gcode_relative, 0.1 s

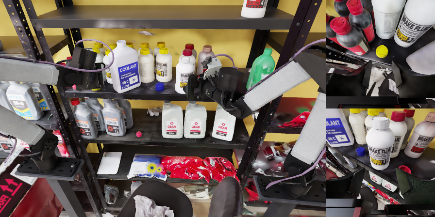R 332 -90 62, 83 55 -2, 55 -83 1, 87. L 325 347 50, 88 29 -39, 31 -95 -1, 56. Camera -381 -48 460, 80 10 -59, 12 -99 -1

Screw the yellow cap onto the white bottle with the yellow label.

T2 G91 G1 X0.0 Y0.0 Z0.0 A0.0 B0.0 C0.0 S56.0
